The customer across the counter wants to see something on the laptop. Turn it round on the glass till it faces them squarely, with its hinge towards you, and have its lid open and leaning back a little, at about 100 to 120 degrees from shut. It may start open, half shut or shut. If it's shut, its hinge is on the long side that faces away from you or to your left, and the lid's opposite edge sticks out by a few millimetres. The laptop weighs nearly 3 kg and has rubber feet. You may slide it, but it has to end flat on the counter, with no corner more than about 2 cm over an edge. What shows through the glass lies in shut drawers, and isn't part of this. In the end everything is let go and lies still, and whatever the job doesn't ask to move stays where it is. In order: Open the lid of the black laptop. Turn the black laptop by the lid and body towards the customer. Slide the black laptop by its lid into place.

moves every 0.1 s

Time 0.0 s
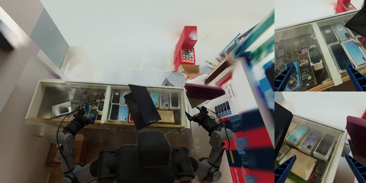C564 R615741325468557576592499539101e625738220 L410744319528559576594501465101e403735214

L503502503e501503503
L512507511501500498500e503511510
L526512523502501496500e507520520
L541513534503503495500e511527532
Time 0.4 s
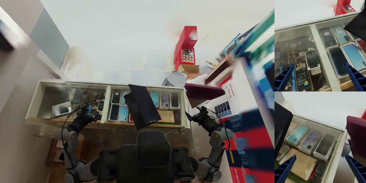C564 R615741325468557576592499539101e625738220 L417748326529557577594499465101e406741219

L557508542505505495500e515530542
L572500546507507494500e520530549
L584490546508509495500e524526554
L590480541510510496500e527520555
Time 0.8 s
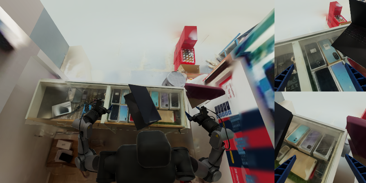C564 R615741325468557576592499539101e625738220 L445747344540547579590496457101e413751238

L590471533511511497500e528514551
L581469522510510497500e526508545
L564472513509508498500e521504534
L540482506505505499500e513501521
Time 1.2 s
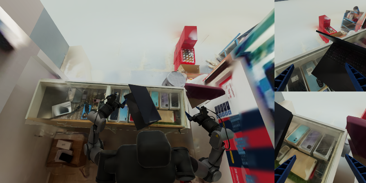C564 R615741325468557576592499539101e625738220 L474736353550535579585499447101e422755254

L517492502502503499500e505500509
L505498500
hold
hold
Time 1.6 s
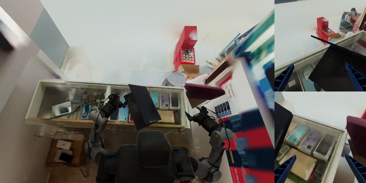C564 R615741325468557576592499539101e625738220 L476735353552534579584500445101e424755256

hold
L505503502500500500494
L511505504500499500494
Re505486489 L514505505
Re507482486 L514505504500501500495e499497504
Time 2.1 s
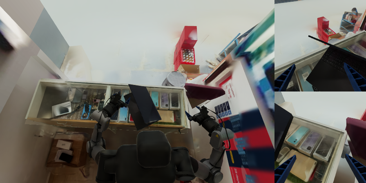C564 R615741325468556576592499539101e626736218 L480737355551534579584500446095e426756257

R501504498 L513506504500501500495e497497503
R500503499 L511508504
L511508504
Re504488492 L511509504
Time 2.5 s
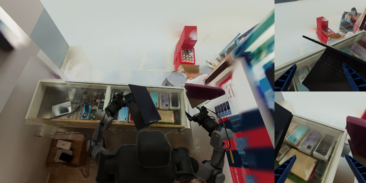C564 R615741325468556576592499539101e627733216 L485740357551534579584500446091e427756258

Re504486491 L511509504
R501503498 L510504503
L508498503
L506496502
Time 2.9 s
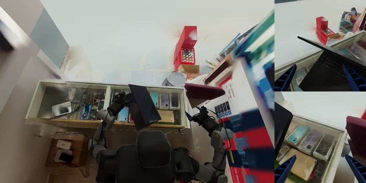C564 R615741325468557576592499539101e628730214 L488741358551534579584500445091e429757259

L505496502
L504496502
L504496502
Re502494496 L505496502
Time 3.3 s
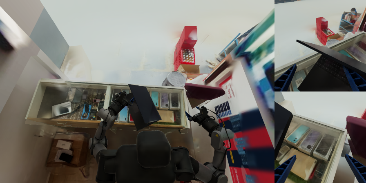C564 R615741325468557576592499539101e628730214 L489740359551534579584500446091e429756261

Re502494496 L506495502e497495506
R495504497500499500500 L507492502e496494507
R490506496502499501500 L507491502
R486508496502498502500 L508491502502501499500
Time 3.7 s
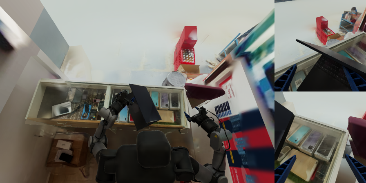C564 R613742324467556576592499540101e627730212 L491738359551535579584500446091e429755263

R488508496502498502500 L507491502
R488507496502498502500 L510490503
R487507495502499502500 L512488504
R486507495502499502500 L513487504502501499500
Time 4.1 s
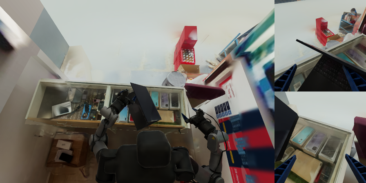C564 R608745322464552577591501542101e623734209 L494735361551534579584500445091e431754267

R488507496502498501500 L513487504
R488508496502498501500 L513488504e500492511
R487508496502498502500 L514488504502501499500e499492511
R487508496502498502500 L514488504
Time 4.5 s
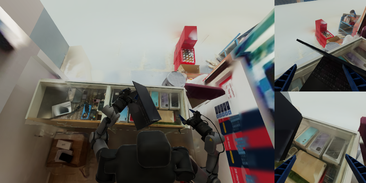C564 R603748321461549578589501545101e619738207 L498732362552533579584500445091e432752271

R488506496502499502500 L513489504
R487506495502499502500 L513490504502501499500
R487507495502498501500 L514490504
R488508496502498501500 L515490504
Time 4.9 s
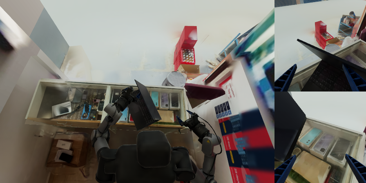C564 R598751319458546578588501547101e615741204 L503729364552531579583500445091e434750274

R488507496502499502500 L514490504501501499500
R488507496502499502495 L514491504502501498500e502494508
R487507496502498502495 L514491504e502494508
R487507496502498502500 L514492504
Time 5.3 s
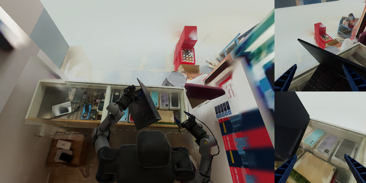C564 R593754317455542579587502549097e610744202 L507727366553530579583500445091e436748277

R488506496502499502500 L514492504501502499500
R487506496502499502500 L514492504
R487507495502498502500 L515492504
R487508495502498502500 L516492504502501499500
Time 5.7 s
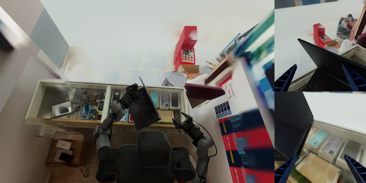C564 R589757316452538579586502551097e605747200 L512725368554529579583500444091e439747281

R488507496502499502500 L515493504
R487506496502499502500 L515494504
R487506496502498502500 L515494504
R487507496502498502500 L516494504502501499500
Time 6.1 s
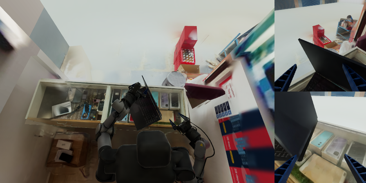C564 R584759314450535579585502553097e600749198 L517723370555528579582500443091e443746283

R488507496502498502500 L515495504
R488507496502499502500 L515496504
R488507495502499502500 L516496504501501499500
R487507495502498502500 L516496504e504494506
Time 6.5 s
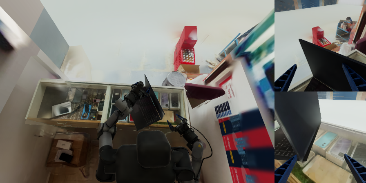C564 R579762312447531579584502555097e594751196 L522722373555526579582500443091e447745285

R488507496502498502500 L515497504e502493506
R488507496502499502500 L514497504502501500500
R487507495502499502500e496495491 L515497504
R487507495502498502500e500492491 L516498504501501499500
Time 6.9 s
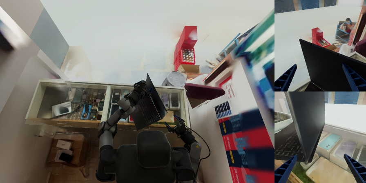C564 R574764311445527579582502557097e590751194 L527722375556525579582500443091e449743287

R488509495500498502500 L515498504
R488508496501499502495 L515499504501501499500e501493506
R488507496502499502495 L515499504e500492506
R488508495502498503500e499495494 L514500504502501500500
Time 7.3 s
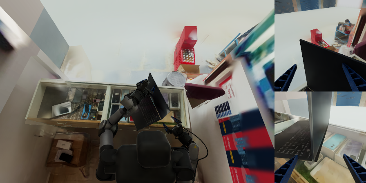C564 R569767309442523578581502559093e588750192 L533722377557523579581500442091e451741289

R488507496502498502500e504492493 L514500504
R488509495501498502500 L514501504
R487507495501498502500 L515501504501501500500e503493506
R487507495501499502500 L515502504e501492506
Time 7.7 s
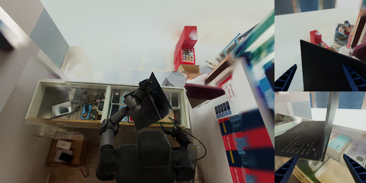C564 R565770307440520577579502561093e587749190 L538722379557522579581500442090e453740290

R488507496502499502500e502495495 L513502504501501500500
R493505497e510492496 L508501502
R497504497 L501498498
L496495496e489493503
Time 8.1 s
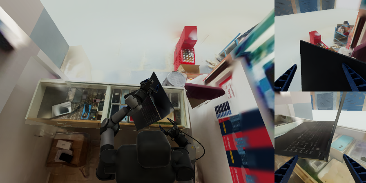C564 R562772306439518577579503561093e589747189 L540722379558521579581499441091e454739291

L493493497e486492503
Re510495499 L493493498
Re511494499 L494495497
L494495498
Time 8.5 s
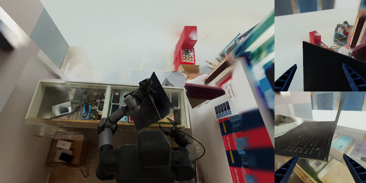C564 R562772306439518577579503561093e591746188 L537720378558521579581500441091e450737291

L494496499
L495496498
L495496498
L495497499
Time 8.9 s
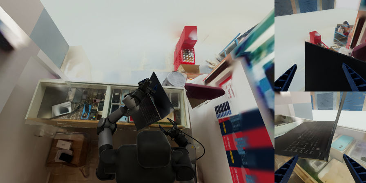C564 R562772306439518577579503561093e591746188 L536719377558521579581500441091e449736291

Re507497500 L495497499
Re508496500 L495497499
L495496499
L495497499
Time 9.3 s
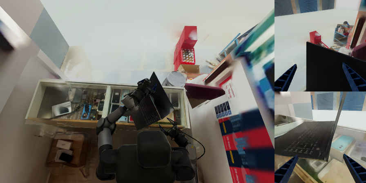C564 R562772306439518577579503561093e593744188 L534718377558521579581500441091e447736291

L495497499
L495497499
L495496499
L495497499
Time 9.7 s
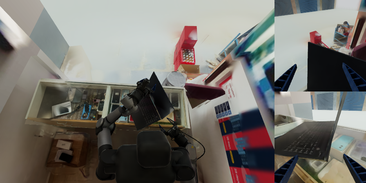C564 R562772306439518577579503561093e593744188 L533717376558521579581500441091e446736291

L496497499
L497498499
L498499500
hold
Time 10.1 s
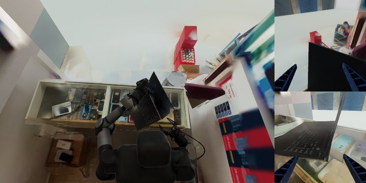C564 R562772306439518577579503561093e593744188 L532716376558521579581500441091e445736291

hold
L498502501e498500499
L493511501498501502500e494501498
L488524501495502504500e490502496
L481534503492502505500e485503494
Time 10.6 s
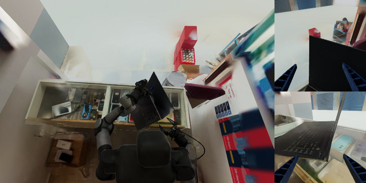C564 R562772306439518577579503561093e593744188 L529723376559527576579500439091e442736290

L475542502490502505500e481504491
L469547499489503505500e478504489
L465552496488504505500e475504486
L462552493488504504500e473504484
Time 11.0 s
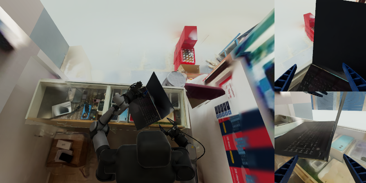C564 R562772306439518577579503561093e593744188 L517742374561543567575496434091e433737285

L459551489487504503500e472503482
L457548485487504502500e472501481
L456543483488503500500e472500479
L456538482489503498500e472498478
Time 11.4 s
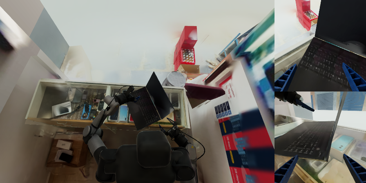C564 R562772306439518577579503561093e593744188 L501761367565554553570485430091e422738277

L457532481490502498500e474496479
L458526482491501497500e476495479
L461520483492500496500e479494480
L463515486494499496500e481494481
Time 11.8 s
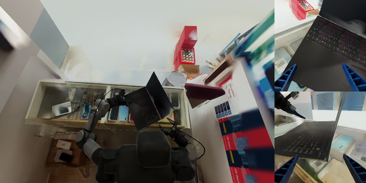C564 R562772306439518577579503561093e593744188 L485771359569556545567473431091e412736269

L467510488496499496500e483493483
L471507490496499496500e486493485
L476504492497499496500e489494488
L483502495499498497500e492496491
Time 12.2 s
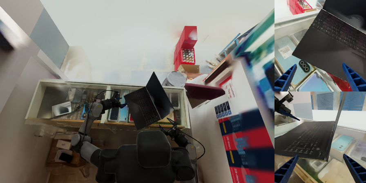C564 R562772306439518577579503561093e593744188 L475773355572554543566466433091e407733263

L489502498e495498494
L496500499e498499499
hold
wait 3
R495502503501503500500 L503501500
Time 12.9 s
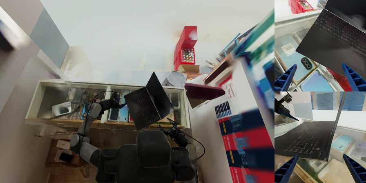C564 R562772307440518578579503561093e592745188 L473773355572553544566465434091e406733262

R491504506502507500500 L505504500
R488504507503509500500 L507506500
R492503504502506501500 L505505500499501500500
R492502505501503501500e503499500 L505504500
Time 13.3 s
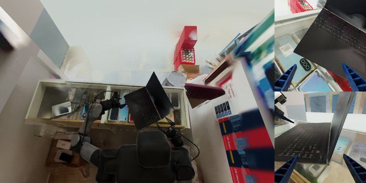C564 R558773309448515584585501553093e585746186 L475774355572553544566465433091e407734262

R492503509501503500500e511499503 L506505500
R488503509 L507506500
R491501507 L505504500
R493500509 L505504500
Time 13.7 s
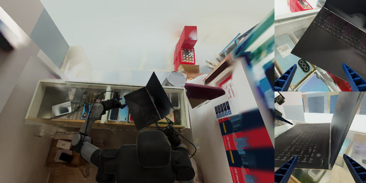C564 R555774312449514585586500551093e588747188 L477776355572553543566465433091e408735263

R493501511 L506506500
R491501512 L507507500
R493501508 L505505500
R492501508e511502507 L505504502500501501500
